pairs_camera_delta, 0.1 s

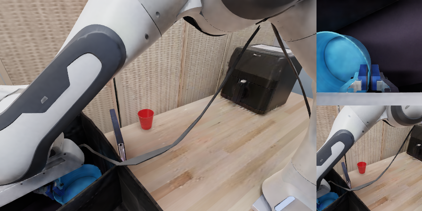R -261 223 406, 22 81 54, -88 40 -25, 4. Camera 500, 1 -86 -52

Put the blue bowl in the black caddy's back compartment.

position x=-1 y=+30 z=+20 rotation rx=+2.8 ry=-0.5 rz=+0.9 grip=-4
